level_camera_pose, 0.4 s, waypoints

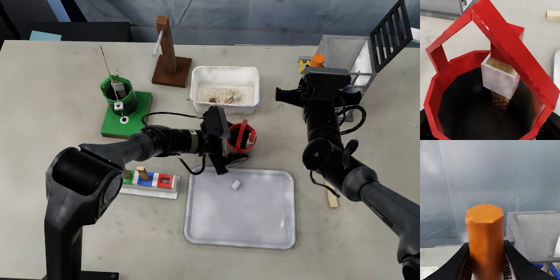R 203 609 457, 9 19 98, 100 -1 -9, 24. L 49 808 389, 82 52 22, 22 6 -97, 75. Camera 850, -2 90 44, 100 3 0
R551652364509519598600499491024 L512702347582552522522506403075

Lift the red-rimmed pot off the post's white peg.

R550652370508517598600500492000 L513703348584550522523504403050
